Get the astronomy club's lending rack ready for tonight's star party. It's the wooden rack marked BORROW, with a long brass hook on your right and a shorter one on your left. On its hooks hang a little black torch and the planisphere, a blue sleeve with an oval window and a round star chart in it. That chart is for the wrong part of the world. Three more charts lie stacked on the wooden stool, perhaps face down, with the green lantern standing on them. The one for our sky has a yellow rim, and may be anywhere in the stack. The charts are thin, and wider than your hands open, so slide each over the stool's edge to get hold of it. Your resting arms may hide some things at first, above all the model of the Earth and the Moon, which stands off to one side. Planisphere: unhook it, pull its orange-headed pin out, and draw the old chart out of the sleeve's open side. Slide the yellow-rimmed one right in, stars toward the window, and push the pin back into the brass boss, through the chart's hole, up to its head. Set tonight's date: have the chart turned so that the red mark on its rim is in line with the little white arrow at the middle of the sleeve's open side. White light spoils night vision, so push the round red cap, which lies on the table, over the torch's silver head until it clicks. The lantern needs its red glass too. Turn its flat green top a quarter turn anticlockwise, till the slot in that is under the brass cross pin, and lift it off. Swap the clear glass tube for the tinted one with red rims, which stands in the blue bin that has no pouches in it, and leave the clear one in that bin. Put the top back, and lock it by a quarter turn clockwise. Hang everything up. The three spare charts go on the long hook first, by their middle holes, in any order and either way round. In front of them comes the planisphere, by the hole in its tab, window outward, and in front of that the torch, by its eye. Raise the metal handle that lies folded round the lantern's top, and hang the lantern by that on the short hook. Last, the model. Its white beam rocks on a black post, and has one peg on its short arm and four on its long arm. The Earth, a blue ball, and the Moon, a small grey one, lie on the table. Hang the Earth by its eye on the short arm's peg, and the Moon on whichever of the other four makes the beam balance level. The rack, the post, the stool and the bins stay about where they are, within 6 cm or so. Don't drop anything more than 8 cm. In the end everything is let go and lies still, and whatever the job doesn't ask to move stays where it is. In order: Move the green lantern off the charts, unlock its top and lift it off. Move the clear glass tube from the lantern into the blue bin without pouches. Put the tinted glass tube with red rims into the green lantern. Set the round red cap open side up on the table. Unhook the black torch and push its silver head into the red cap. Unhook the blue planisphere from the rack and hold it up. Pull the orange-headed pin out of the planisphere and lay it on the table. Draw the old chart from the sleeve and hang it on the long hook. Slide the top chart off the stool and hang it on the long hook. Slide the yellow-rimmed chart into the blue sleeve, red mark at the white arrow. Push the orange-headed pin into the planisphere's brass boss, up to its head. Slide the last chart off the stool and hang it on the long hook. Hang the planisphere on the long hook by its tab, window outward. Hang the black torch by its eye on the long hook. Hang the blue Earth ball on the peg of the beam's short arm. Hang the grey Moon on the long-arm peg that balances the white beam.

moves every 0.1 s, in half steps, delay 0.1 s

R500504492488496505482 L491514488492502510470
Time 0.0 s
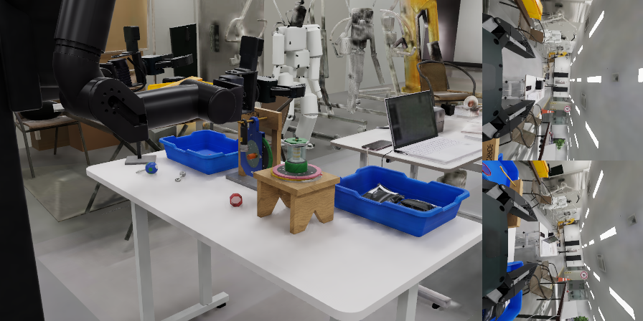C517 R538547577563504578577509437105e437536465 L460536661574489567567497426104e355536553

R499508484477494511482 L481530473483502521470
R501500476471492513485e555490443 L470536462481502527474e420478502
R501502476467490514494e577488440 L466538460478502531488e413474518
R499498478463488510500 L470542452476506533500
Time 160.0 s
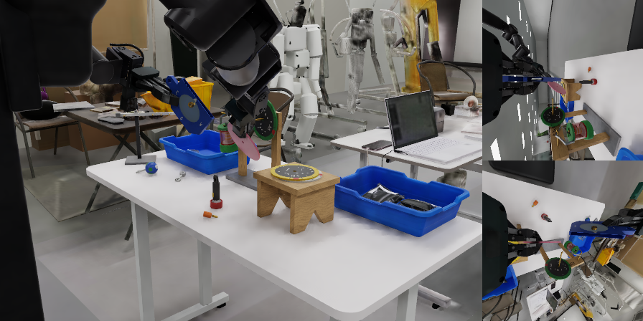C517 R503576560495564577576452544005e492501433 L460560588575535444560497580012e344534570

R494468542488492533497
R494466544490492532497
R492470542490492532497
R490472542490492534497
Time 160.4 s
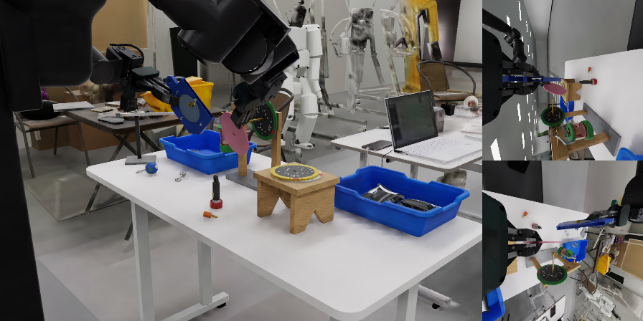C517 R500572567473567569582478553005e495506442 L460560588575535444560497580012e344534570

R492474540490494532497
R497482530493496518497
R507488524498498508497
R511496519
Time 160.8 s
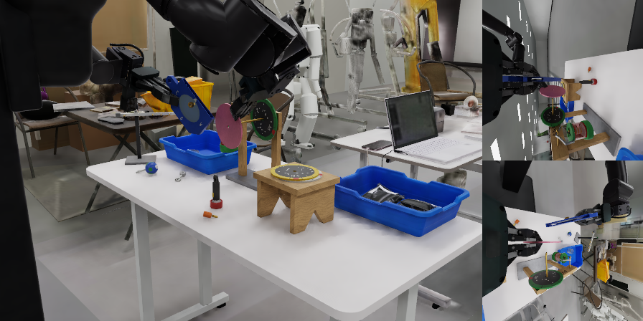C517 R499568572459566563582496558005e498510451 L460560588575535444560497580012e344534570

R513498517500500504497
R509498514
R509498516500500502497
R507498514500498504497
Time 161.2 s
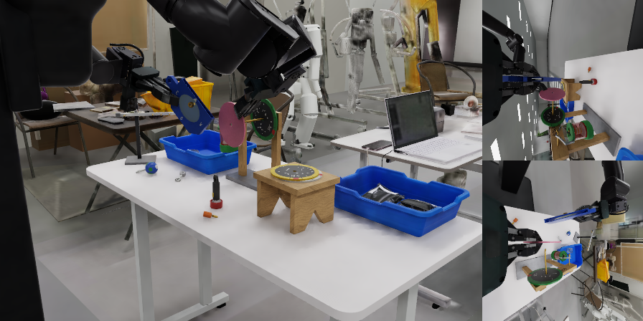C517 R501568575457565563582499558005e499511455 L460560588575535444560497580012e344534570

R507498514
R505498510
R500498506
hold
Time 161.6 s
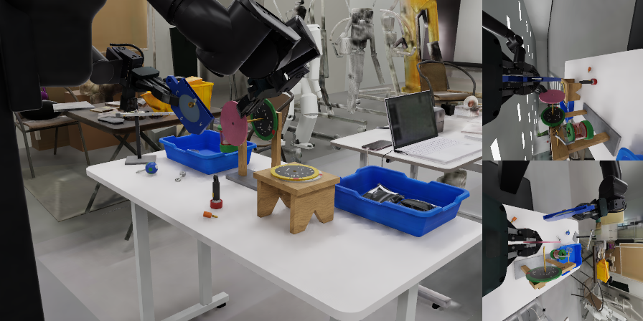C517 R503568577455564562581500558005e499512458 L460560588575535444560497580012e344534570

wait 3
R508498506
R515496513
R521496519
R521498519
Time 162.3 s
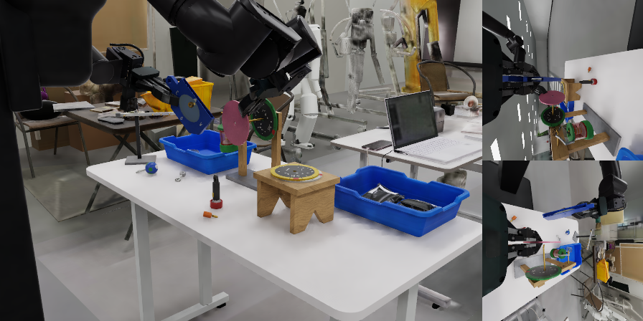C517 R504567579455564562581500559005e500512460 L460560588575535444560497580012e344534570

R521502519
R521504519
R523504521500502500497
R527502521500504500497
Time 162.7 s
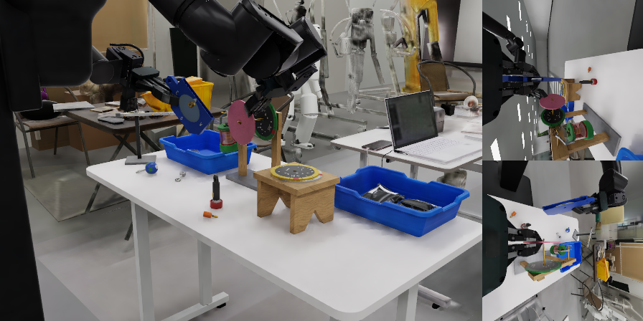C517 R508568582455564562581500558005e501513465 L460560588575535444560497580012e344534570

R533498528500508500497
R536498532500508500497
R533498530500508500497
R519498517
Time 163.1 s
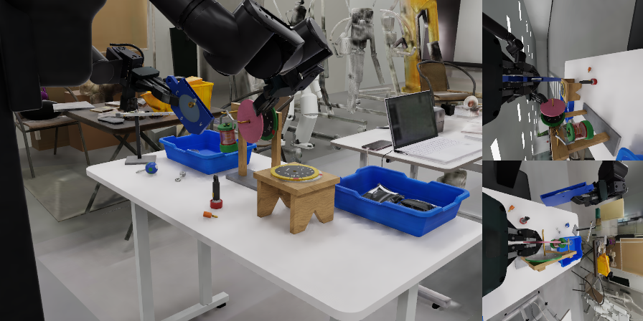C517 R515568587458565564584500555005e501513471 L460560588575535444560497580012e344534570

R515500513
R517502513500504500497
R517498515
R515498513500504500497
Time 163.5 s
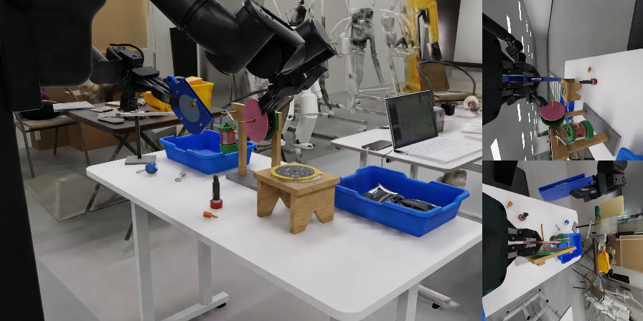C517 R518568590459564565585500553005e502513474 L460560588575535444560497580012e344534570

R513500511
R511502511
R511502511
R511500511
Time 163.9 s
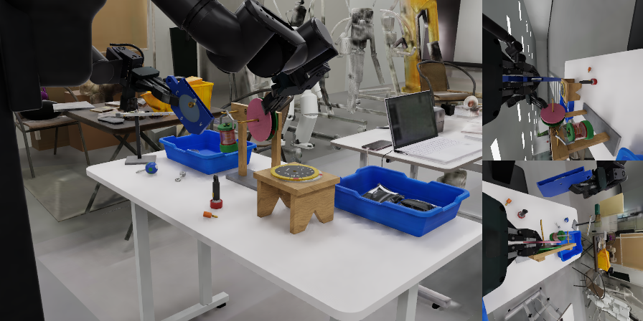C517 R520569592460565565586500552005e502513477 L460560588575535444560497580012e344534570

R508500506
hold
hold
hold
